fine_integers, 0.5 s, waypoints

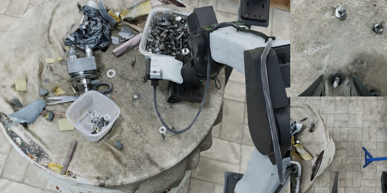R 278 -354 322, 49 0 -87, -1 -100 -1, 98. L 182 47 28, 41 8 -91, 16 -99 -2, 30. Camera 177 428 792, 8 -43 -90, -98 -18 0
27778,-35448,32221,-30326,176,-8021,9820,18204,4692,2777,-30104,-2309,-6541,3021

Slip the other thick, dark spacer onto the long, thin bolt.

27779,-35442,32231,-30320,175,-8027,9820,18421,1872,7394,-31285,-2740,-3510,2572
